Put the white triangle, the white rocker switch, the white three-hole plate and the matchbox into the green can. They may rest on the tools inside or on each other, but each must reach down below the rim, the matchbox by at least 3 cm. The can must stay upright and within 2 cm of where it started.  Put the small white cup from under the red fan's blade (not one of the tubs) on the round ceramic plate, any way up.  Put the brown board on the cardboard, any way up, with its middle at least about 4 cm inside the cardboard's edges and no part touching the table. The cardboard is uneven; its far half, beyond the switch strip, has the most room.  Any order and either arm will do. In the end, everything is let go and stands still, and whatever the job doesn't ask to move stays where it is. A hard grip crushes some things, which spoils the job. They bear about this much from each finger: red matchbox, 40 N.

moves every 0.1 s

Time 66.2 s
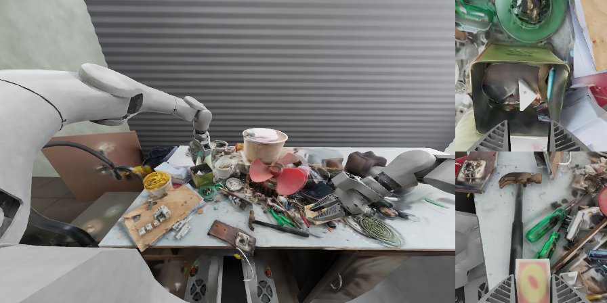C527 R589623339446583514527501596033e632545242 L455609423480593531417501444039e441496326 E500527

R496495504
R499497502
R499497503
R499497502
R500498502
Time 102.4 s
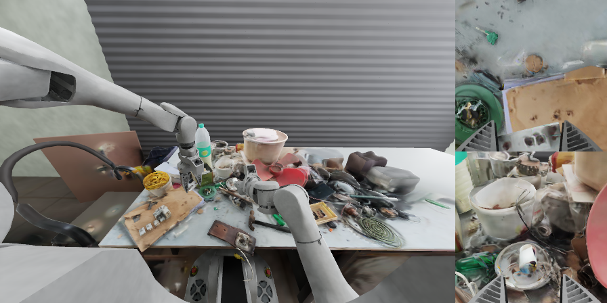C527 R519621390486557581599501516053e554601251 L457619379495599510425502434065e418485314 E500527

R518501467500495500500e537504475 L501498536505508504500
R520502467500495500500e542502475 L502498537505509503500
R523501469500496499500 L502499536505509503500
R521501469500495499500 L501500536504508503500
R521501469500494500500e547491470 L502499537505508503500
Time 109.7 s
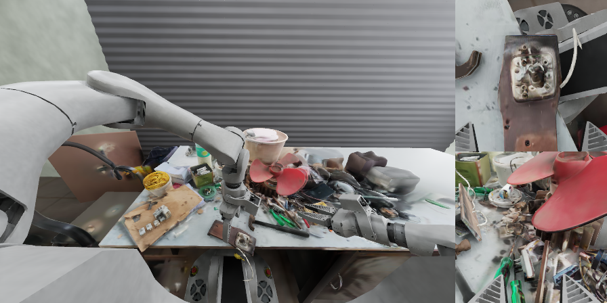C527 R582623348452553569582500557053e611568204 L506637334499600502456501410107e443498326 E500527

L501531498e512516505
L502522498e510510503
L502517499
L501515498
L501513499
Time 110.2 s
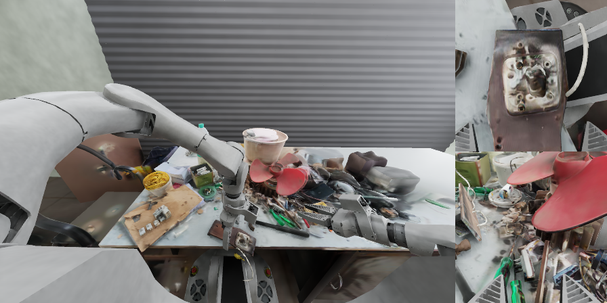C527 R582623348452553569582500557053e611568204 L506647333499600501456500410107e446504328 E500527

L501507500500501500493
L501503500500501500493
L500500500500500500486
L500500500500500500486
L500500500500500500486
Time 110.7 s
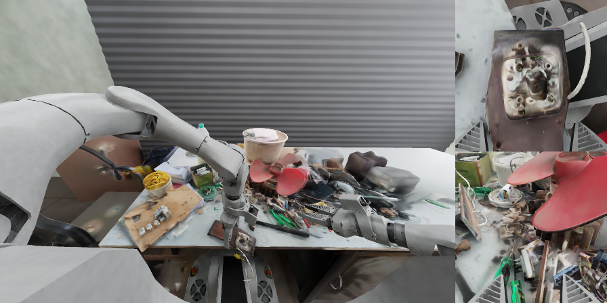C527 R582623348452553569582500557053e611568204 L506648333499600501455500411085e447505328 E500527

L500500500500500500486
L500500500500500500486
L500500500500500500493
L500500500500500500493
L500483500500500500493
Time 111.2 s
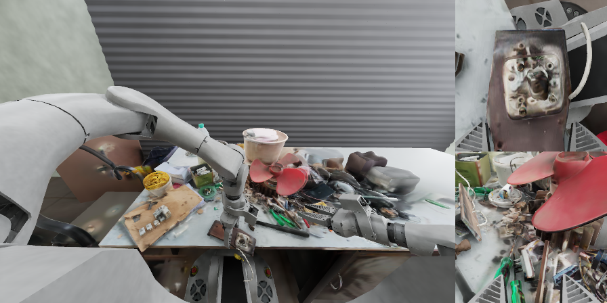C527 R582623348452553569582500557053e611568204 L507647333499600500455500411082e446504328 E500527

L500465500
L499450503
L497444504
L491443509
L485445513
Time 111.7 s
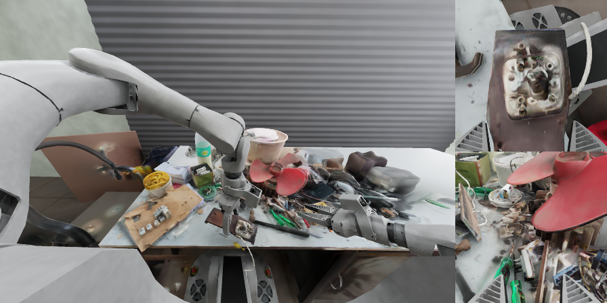C527 R582623348452553569582500557053e611568204 L504623333498600499455499411082e441489323 E500527

L488460513
L491475513
L495489506
L498495503
L500499500
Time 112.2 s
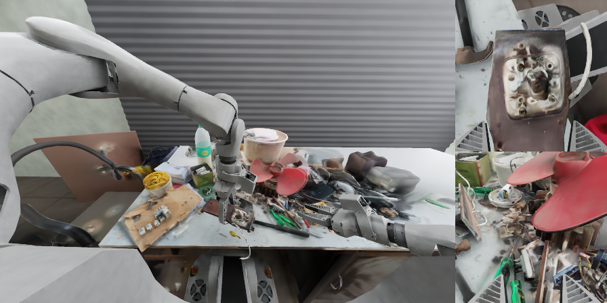C527 R582623348452553569582500557053e611568204 L501614337499600500455500410082e437481318 E500527

hold
hold
hold
hold
hold
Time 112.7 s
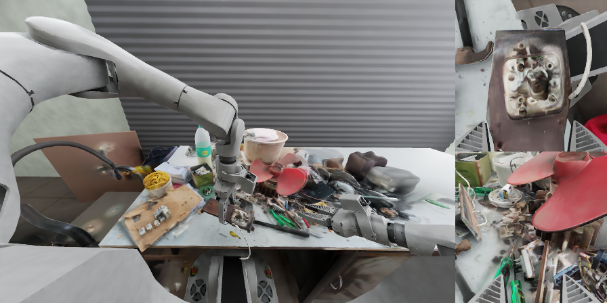C527 R582623348452553569582500557053e611568204 L501614337499600500455500411082e437481318 E500527

hold
hold
hold
hold
hold
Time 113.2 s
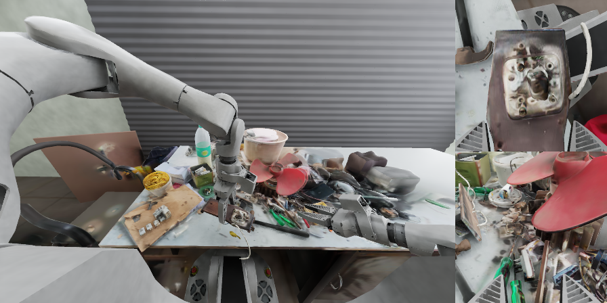C527 R582623348452553569582500557053e611568204 L501614337499600500455500411082e436481318 E500527

hold
hold
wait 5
L488499509501502499490
L476498518502504498490
L476496516501504498490
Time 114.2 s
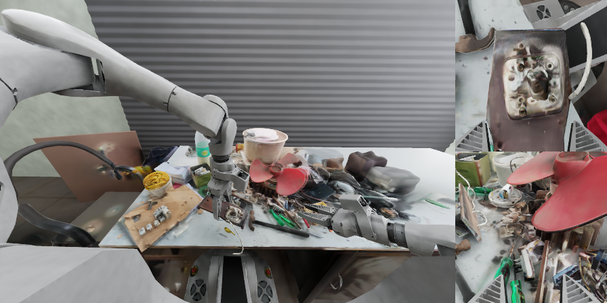C527 R582623348452553569582500557053e611568204 L495615342500600502452502412082e431480316 E500527

L477495516501504498490
L474495518502505498490
L473495519502506498490
L473495519501506498490
L472495521501506498490
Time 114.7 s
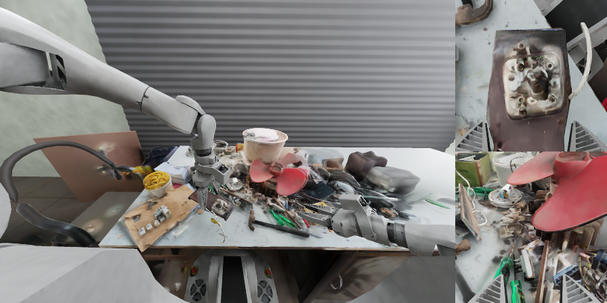C527 R582623348452553569582500557053e611568204 L482613351503600505442506418082e419479311 E500527

L473496522501506499490
L472496521502507499490e478507490
L471496521502508499490e478508490
L472498519501508499490
L472498521501508500490
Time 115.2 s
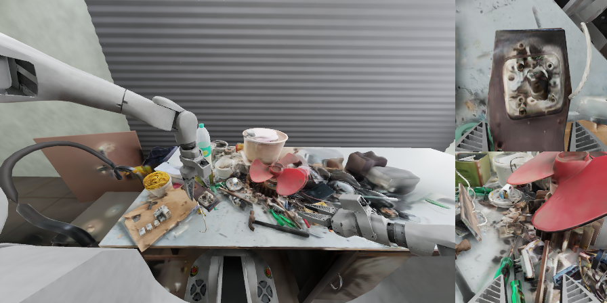C527 R582623348452553569582500557053e611568204 L468612362505600508431509428082e409482306 E500527

L470498521501509500490
L471498520501509501490
L470498520501510501490
L470499521501511502490
L470501519501511502490e502502503
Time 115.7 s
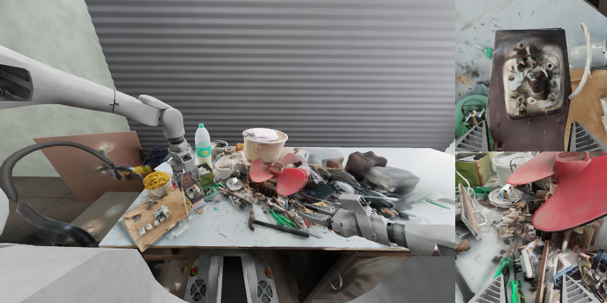C527 R582623348452553569582500557053e611568204 L453612373505599509418509443082e406485305 E500527

L471501518501512502490
L472499521502513502490
L473507521502513503490
L474515519501513503490
L478516515500511503490
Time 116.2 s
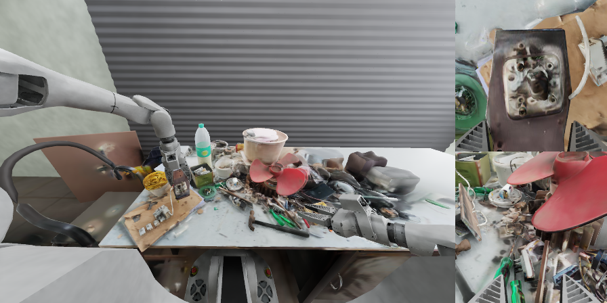C527 R582623348452553569582500557053e611568204 L439615383502599512407507463082e408488309 E500527

L488524508500506502490
L497533504
L499536501500501500490
L499537502
L500538501
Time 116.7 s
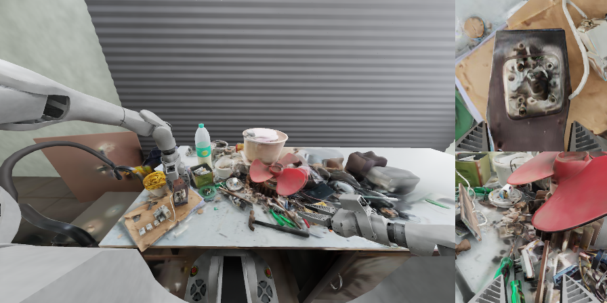C527 R582623348452553569582500557053e611568204 L437630385502599512405506468082e410495314 E500527

L500526500
L499516500
L499513502
L499508502500500500525
L499503502500500500525
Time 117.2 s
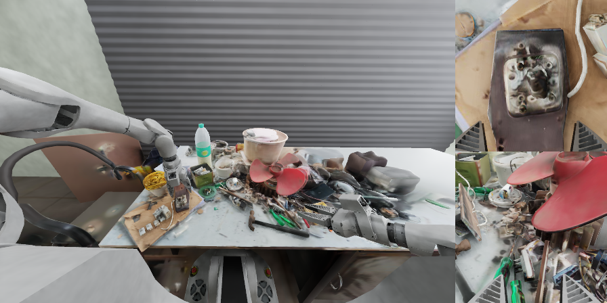C527 R582623348452553569582500557053e611568204 L437637385502599512406506468096e411499316 E500527

L500500501500500500517
hold
L501483501
L501466500
L501456501e490483486
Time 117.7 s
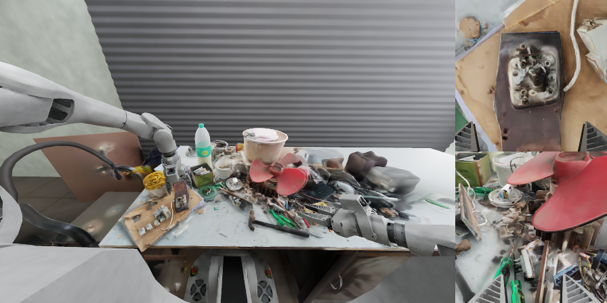C527 R582623348452553569582500557053e611568204 L437629385502599512405505468104e411496314 E500527

L501455502e490484486
L500474501
L500490501
L501498500
hold
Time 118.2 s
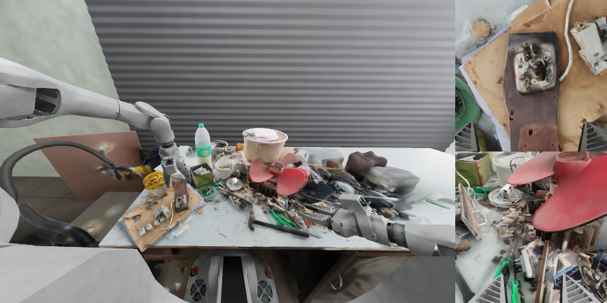C527 R582623348452553569582500557053e611568204 L437620385502599512405506468104e408493311 E500527

hold
hold
hold
hold
hold
hold
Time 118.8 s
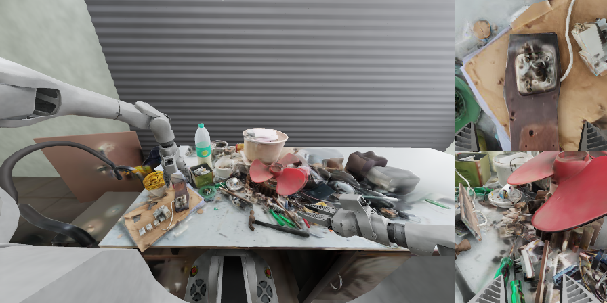C527 R582623348452553569582500557053e611568204 L437620385502599512406506468104e408493311 E500527

hold
hold
hold
hold
hold
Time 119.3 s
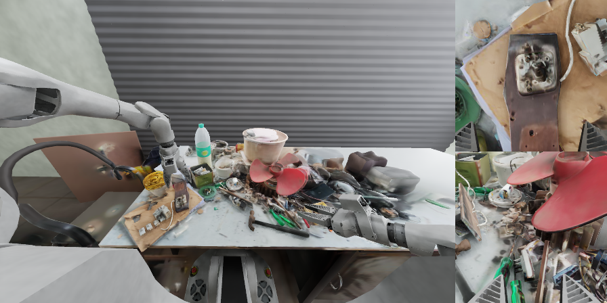C527 R582623348452553569582500557053e611568204 L437620385502599512406506468104e408493311 E500527

done
